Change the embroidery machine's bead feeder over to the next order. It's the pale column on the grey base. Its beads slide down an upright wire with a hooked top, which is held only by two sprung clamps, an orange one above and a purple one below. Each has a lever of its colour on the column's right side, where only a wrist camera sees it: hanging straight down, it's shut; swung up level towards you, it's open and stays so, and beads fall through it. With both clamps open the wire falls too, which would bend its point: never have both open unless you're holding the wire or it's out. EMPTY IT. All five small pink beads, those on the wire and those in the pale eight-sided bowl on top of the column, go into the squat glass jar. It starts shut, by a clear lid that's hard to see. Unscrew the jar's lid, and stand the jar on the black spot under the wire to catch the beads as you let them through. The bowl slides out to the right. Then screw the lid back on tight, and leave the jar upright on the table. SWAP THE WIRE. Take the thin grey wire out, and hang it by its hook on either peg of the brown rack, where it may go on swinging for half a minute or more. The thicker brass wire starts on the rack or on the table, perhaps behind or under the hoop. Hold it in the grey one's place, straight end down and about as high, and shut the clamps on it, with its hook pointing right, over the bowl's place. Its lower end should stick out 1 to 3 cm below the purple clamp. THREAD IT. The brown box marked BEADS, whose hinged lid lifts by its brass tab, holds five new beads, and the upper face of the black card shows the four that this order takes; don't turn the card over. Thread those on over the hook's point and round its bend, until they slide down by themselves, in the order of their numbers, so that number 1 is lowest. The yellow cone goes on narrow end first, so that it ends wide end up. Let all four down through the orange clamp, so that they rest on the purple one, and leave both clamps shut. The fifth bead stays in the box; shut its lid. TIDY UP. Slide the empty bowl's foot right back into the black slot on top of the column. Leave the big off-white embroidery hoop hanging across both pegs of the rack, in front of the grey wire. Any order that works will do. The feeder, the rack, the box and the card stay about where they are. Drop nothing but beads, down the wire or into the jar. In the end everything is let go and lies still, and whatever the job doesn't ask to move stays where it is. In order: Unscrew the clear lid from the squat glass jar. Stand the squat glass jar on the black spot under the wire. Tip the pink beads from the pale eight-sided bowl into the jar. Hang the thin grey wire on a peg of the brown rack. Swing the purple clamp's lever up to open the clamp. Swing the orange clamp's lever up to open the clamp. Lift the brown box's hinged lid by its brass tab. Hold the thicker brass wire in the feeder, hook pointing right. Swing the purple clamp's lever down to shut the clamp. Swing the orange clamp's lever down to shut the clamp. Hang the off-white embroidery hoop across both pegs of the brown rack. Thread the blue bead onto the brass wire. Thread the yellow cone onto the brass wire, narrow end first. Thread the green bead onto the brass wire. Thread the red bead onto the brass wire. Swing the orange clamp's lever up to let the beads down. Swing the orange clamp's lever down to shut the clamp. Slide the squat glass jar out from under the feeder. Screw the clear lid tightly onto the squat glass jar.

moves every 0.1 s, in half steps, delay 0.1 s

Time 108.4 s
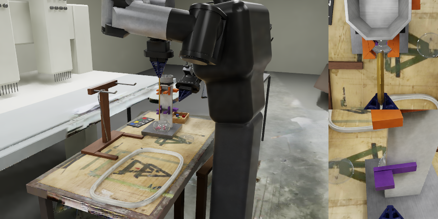C518 R517595578457541419411496545000e596519622 L495562548506598517594500465005e461498483

R498500490490506502500
R497498488488508503500
R499500492492506501500
R498500495494504501500
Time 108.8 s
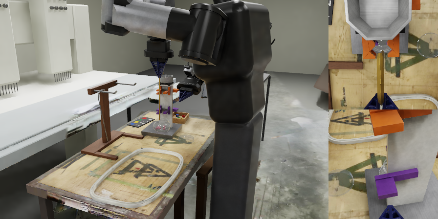C518 R517595576453535419413499550000e598522621 L495562548506598517594501465005e461497483

R497498493492506501500
R499500494495504502500
hold
R496498500
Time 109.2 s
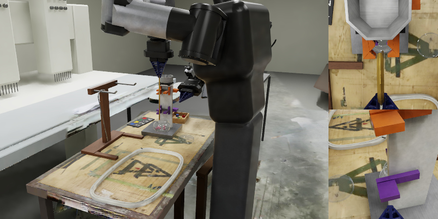C518 R518595576451532419415500552000e599523620 L495562548506598517594501465005e462497483

R497498499
R497498499
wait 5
L503500507
L505500511
L505500511
L504500509
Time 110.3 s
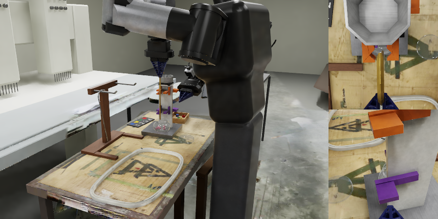C518 R517595576451531419415500552000e599523620 L495562549506598517594500465005e462496484

L504500509
L503500512
L503500512498498501495
L501500508
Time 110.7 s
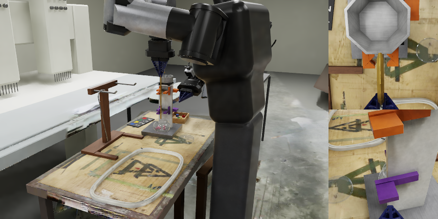C518 R517595575451531419415500552000e599523620 L496562552506598517594500465005e463496486

L502500505
L502502505
L503502507
L501500508
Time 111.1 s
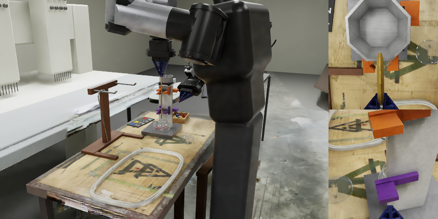C518 R517595575451531419415500552000e599523620 L497562553506599516594500466005e464496488

L501500508
L501500508
L504500509
L502500505
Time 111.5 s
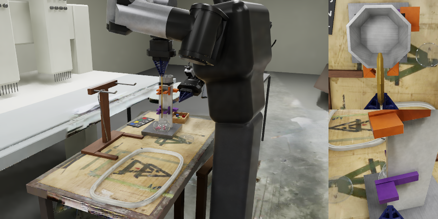C518 R517595575451531419415500552000e599523620 L497562555506599516594500466005e464496489

L502500504
L500502504
hold
hold
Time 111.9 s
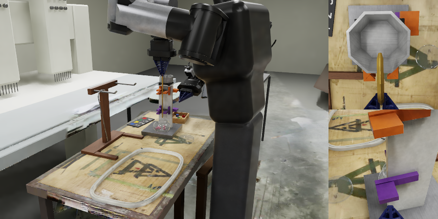C518 R517595575451531419415500552000e598523620 L498562556506599516594500466005e465496491

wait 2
R489504474
R477510449
R485518447
R494528466
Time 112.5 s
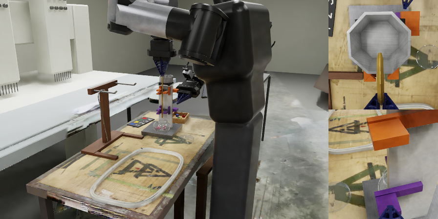C518 R514596570450531419415500552000e597525620 L498562556505599516594500466005e465496491

R499542487
R499550498
R501544517
R504538529
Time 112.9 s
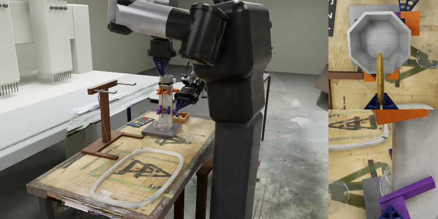C518 R513604567450530419415500552000e595531619 L498562556505599516594501466005e465496491

R511496539
R519456538
R513418525
R507400506
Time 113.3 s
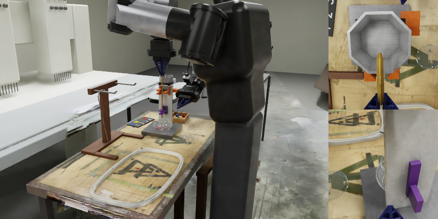C518 R515600573450531419415500552000e597527620 L498562556505599516594501466005e465496491

R502390499
R502390499
R497416484
R491442471
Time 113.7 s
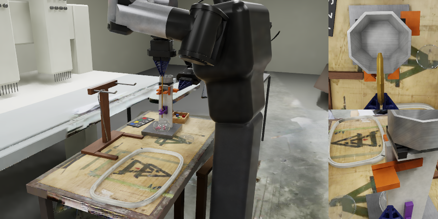C518 R516579573450531419415500553000e601512621 L498562556505599516594501466005e465496491

R491482465
R490510467
R497536477
R499546494
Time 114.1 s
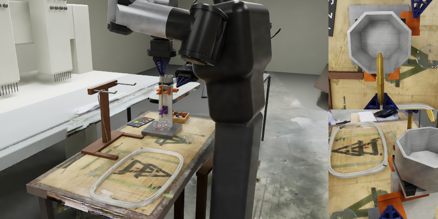C518 R513576567450531419415500552000e602510621 L498562556505599516594501466005e465496491

R502534504
R499528512
R498528516
R498526516
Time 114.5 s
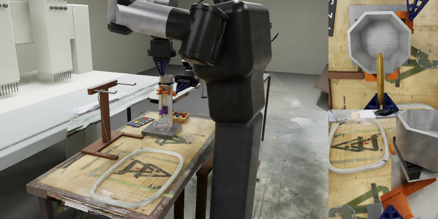C518 R513583567450531419415500552000e600515621 L498562556505599516594501466005e465496491

R503512516
R509504516
R510502517
R508500518
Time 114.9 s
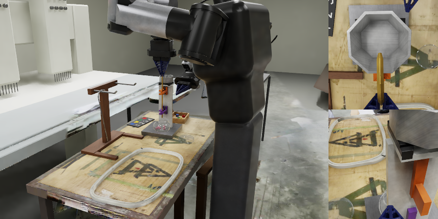C518 R513585570451531419415500552000e599517621 L498562556505599516594501466005e465496491

R508500518
R508500518
R507500516
R505500511
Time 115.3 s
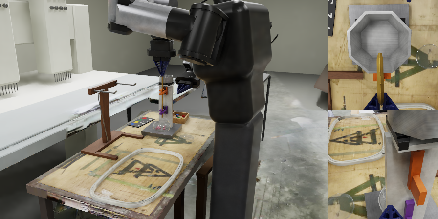C518 R515585573451531419415500552000e600516621 L498562556505599516594501466005e465496491

R502502505
hold
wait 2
L500498500500500500529
L500498500500500500529
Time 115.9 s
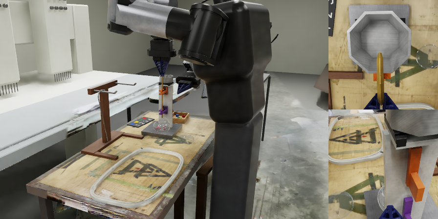C518 R515585574450531419415500552000e600516621 L498562556505599516594501466008e465496491

L499500498500500500522
hold
hold
hold
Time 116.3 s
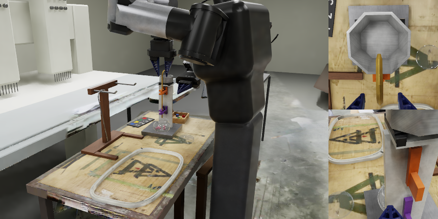C518 R515585574450531419415500552000e600516621 L498562556505599516594500466033e465496490

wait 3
L498490495
L495482489
L494474487
L496474486
L496474486
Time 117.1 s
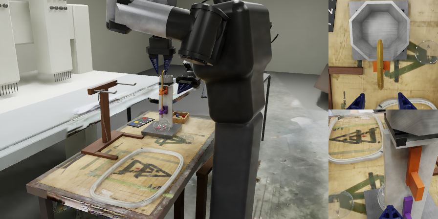C518 R515585574450531419415500552000e600516621 L497559553506599516594500466033e464495488

L495474485
L494474485
L492484482503504501500
L490494478504504500500e492486466
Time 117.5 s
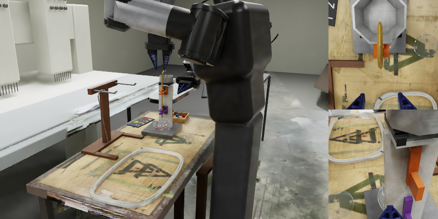C518 R515585574450531419415500552000e600516621 L495554550505599516594501465033e463493485

L491500475504504498500e490490463
L488500473502504499500
L490500474502504499500
L491498475504504498500
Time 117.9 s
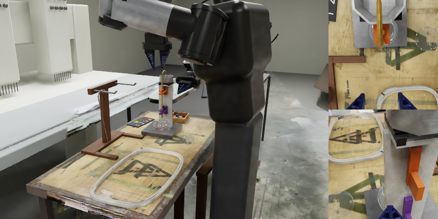C518 R515585574450531419415500552000e600516621 L493554545506598518593501463033e461491478

L495500485
L494504485502502499500
L494506481504504498500
L489508476506504499500
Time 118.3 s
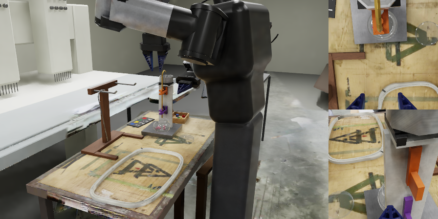C518 R515585574450531419415500552000e600516621 L491554541508598519592501461033e460492472

L489510476506504499500
L489510476504504498500
L489510476504504498500
L492510477504504500500
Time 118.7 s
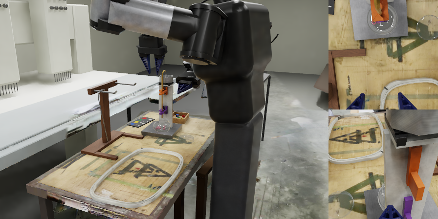C518 R515585574450531419415500552000e600516621 L489556535509597522591501458033e458494464

L494508481
L492510482504504500500
L489512481507504501500
L490516478507502501500
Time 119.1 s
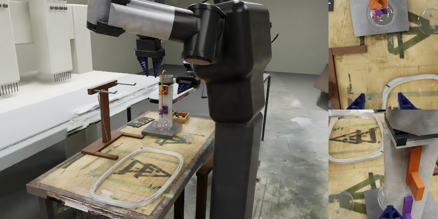C518 R515585574450531419415500552000e600516621 L487558531509596525590503456033e458495456

L491516480507502501500
L491516480507502501500
L490514478507502501500
L490514478507504501500
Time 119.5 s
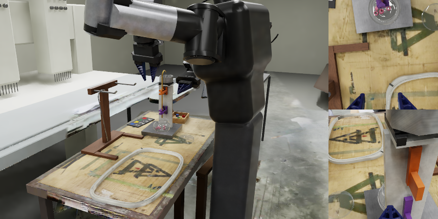C518 R515585574450531419415500552000e600516621 L485562527508595530589506455033e459497447

L492512482505502502500
L493514484505502502500
L493516484507502501500e511512460
L491518480507502501500
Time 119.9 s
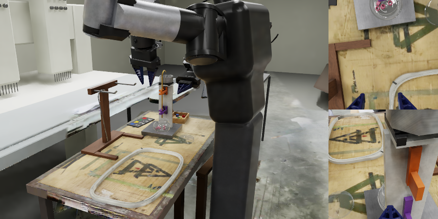C518 R515585574450531419415500552000e600516621 L483565523508594534588510454033e461497439

L491518480507502501500
L491518480507502501500
L491518480508502503500
L491518480508500503500
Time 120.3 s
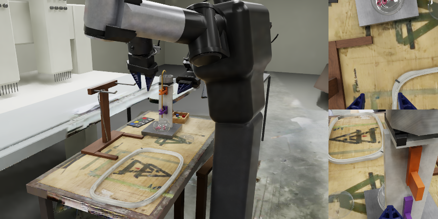C518 R515585574450531419415500552000e600516621 L481568519507592539587513453033e464498430

L495516483507500501500
L495518483507502501500
L492522482507502501500
L491524480507500501500
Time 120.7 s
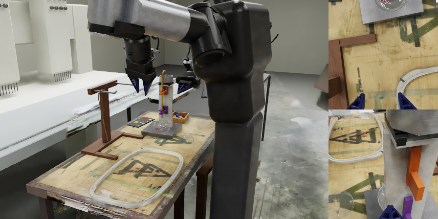C518 R515585574450531419415500552000e600516621 L479572515506589544586518453033e469497422

L493522479507500501500
L493522479507500501500
L494522481507500501500
L494524481507500501500
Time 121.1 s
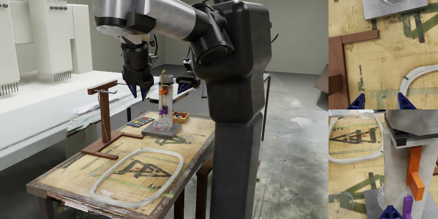C518 R515585574450531419415500552000e600516621 L477576512504587550586522454033e475494416

L495520483505500502500
L494520481505500502500
L493522484508500503500
L494526481508498503500
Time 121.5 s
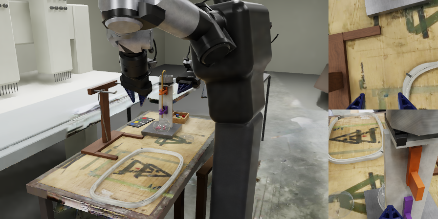C518 R515585574450531419415500552000e600516621 L475580509503584554585527455033e479492412

L496524480507500501500
L494524481507500501500
L489524481507498501500
L491524480507500501500
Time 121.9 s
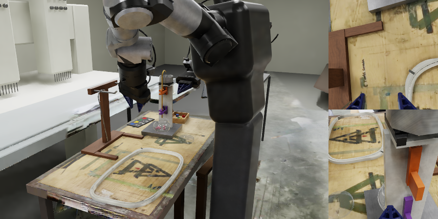C518 R515585574450531419415500552000e600516621 L473584505501580559584531456033e482490410

L490522483507498501500
L490522483508498503500
L492524482508498503500
L491526480507498501500
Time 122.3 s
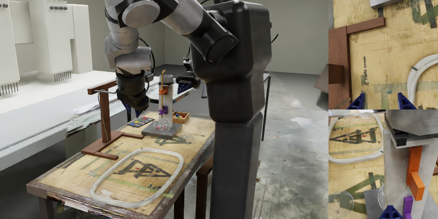C518 R515585574450531419415500552000e600516621 L472588502499577564583536458033e484489409

L491524480507500501500
L489524481508500503500
L489526481509498500500
L491526480509498500500
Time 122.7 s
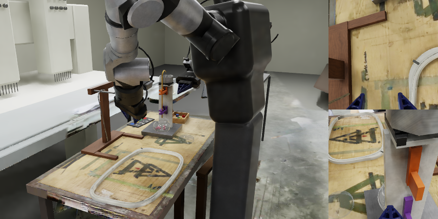C518 R515585574450531419415500552000e600516621 L470593499498572569583540460033e484490408

L493522484507500501500
L492522482504500500500
L490522483506500499500
L489524481506500499500
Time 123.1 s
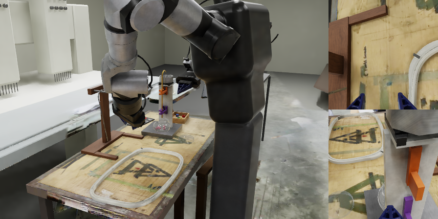C518 R515585574450531419415500552000e600516621 L468597496497568573582543463033e483493408

L488524479506500499500
L488524479506500499500
L488526479507498501500
L489524481507498501500
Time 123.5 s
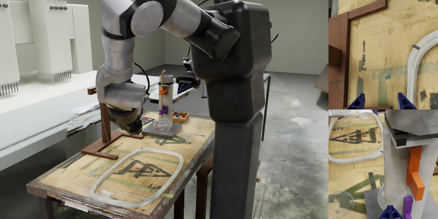C518 R515585574450531419415500552000e600516621 L466601492497564577582545465033e482496408

L492522482506500499500
L491520480505500498500
L489520476505500496500
L488522477504500494500
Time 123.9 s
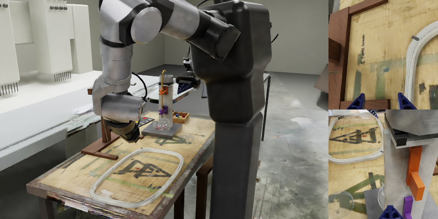C518 R515585574450531419415500552000e600516621 L465605489498560580582546467033e481500408

L488522477503500497500
L487518480504502498500
L488520477505500496500
L486520478505500496500
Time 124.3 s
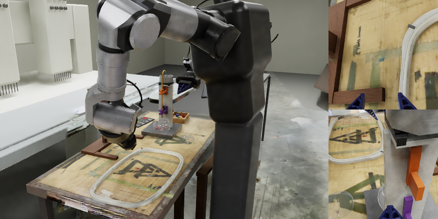C518 R515585574450531419415500552000e600516621 L463608485500557582584545468033e480504408

L491518480503500497500
L490516478501502493500
L489514476499502487500
L482512475500502489500
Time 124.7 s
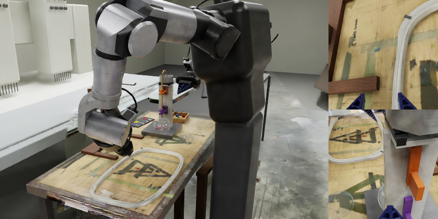C518 R515585574450531419415500552000e600516621 L461612481504556583586541469033e479508409

L484512479500502489500
L486512478500502489500
L487510482500502491500e500520500
L492508486e504514498
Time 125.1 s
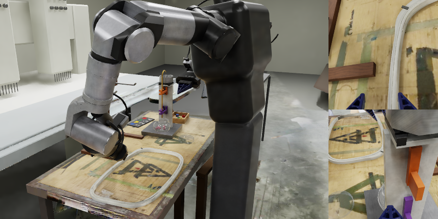C518 R515585574450531419415500552000e600516621 L459614476510555583589533467033e477511411

L491502489498500495500
L491500489497502488500
L490500487497504488500
L490502487496502491500
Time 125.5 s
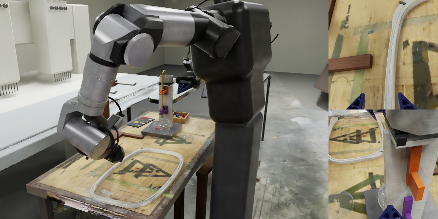C518 R515585574450531419415500552000e600516621 L457614474515555582590526466033e477513411

L490502487496502491500
L493502490499502492500
L492502492498502496500
L497500493498502495500
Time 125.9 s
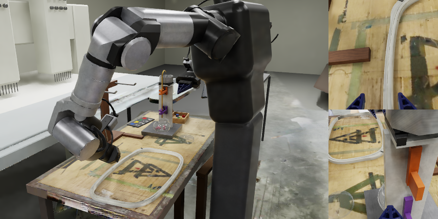C518 R515585574450531419415500552000e600516621 L456615471519556581591520464033e475515413

L495496494496502491500
L494498492496502491500
L492498492496502491500
L494498492496502491500
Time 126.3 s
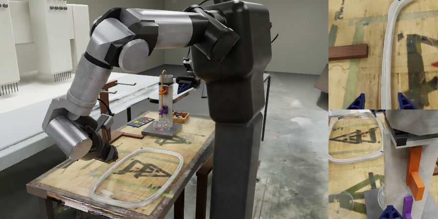C518 R515585574450531419415500552000e600516621 L456614470524557579592513463033e474516414

L494498492497502493500
L494498492496502491500
L495498494496504491500
L492496492496504491500
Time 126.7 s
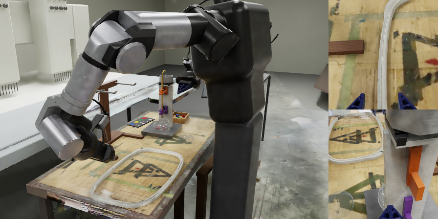C518 R515585574450531419415500552000e600516621 L455614468529557577592505461033e473517416

L494498492494502492500
L496500495
hold
hold
